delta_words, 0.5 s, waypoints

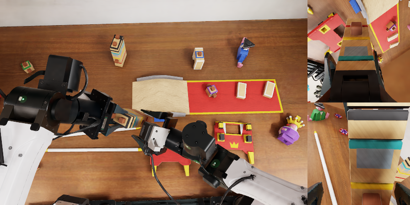R -35 599 168, -85 26 47, 33 -43 84, 76. L -82 537 169, 62 78 13, 36 -43 83, 31. Camera 793, 0 93 36, 100 0 0

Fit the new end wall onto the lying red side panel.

R left 6 up 12 away 6 cw 1 tipleft 1 close 1 L right 1 tipaway 0 close 31
